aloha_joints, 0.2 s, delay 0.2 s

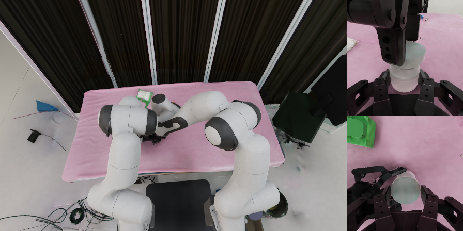R joints 11 28 26 -120 -20 144 7, 469 98 82, 1 0 -100, -3 -100 0, 51. L joints -18 40 23 -135 -105 100 123, 468 104 17, 28 -88 -37, -95 -31 0, 45. Camera -115 37 1153, 54 -1 -84, -3 -100 -1
[-0.320, 0.691, 0.407, -2.363, -1.839, 1.749, 2.151, 0.53, 0.191, 0.485, 0.447, -2.089, -0.356, 2.508, 0.131, 0.60]

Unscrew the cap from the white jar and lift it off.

[-0.317, 0.709, 0.400, -2.355, -1.847, 1.747, 2.160, 0.05, 0.172, 0.465, 0.465, -2.104, -0.339, 2.497, 0.103, 0.13]
